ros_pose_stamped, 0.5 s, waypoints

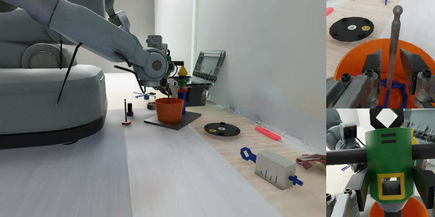R 299 -73 269, 36 93 -10, 93 -36 -3, 50. L 336 -7 141, 29 -88 -37, -95 -31 1, 22. Camera 107 -903 331, 21 94 -27, 98 -22 0
right_pose: {position: {x: 0.2989, y: -0.0730, z: 0.2690}, orientation: {x: -0.617, y: -0.411, z: -0.548, w: 0.387}}
right_gripper: {position: 0.0502}
left_pose: {position: {x: 0.3359, y: -0.0071, z: 0.1411}, orientation: {x: 0.673, y: -0.482, z: 0.452, w: 0.334}}
left_gripper: {position: 0.0219}

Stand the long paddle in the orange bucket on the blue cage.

right_pose: {position: {x: 0.2406, y: -0.1370, z: 0.2000}, orientation: {x: -0.752, y: -0.476, z: -0.370, w: 0.267}}
right_gripper: {position: 0.0093}
left_pose: {position: {x: 0.3263, y: 0.0271, z: 0.1562}, orientation: {x: 0.673, y: -0.483, z: 0.455, w: 0.327}}
left_gripper: {position: 0.0269}
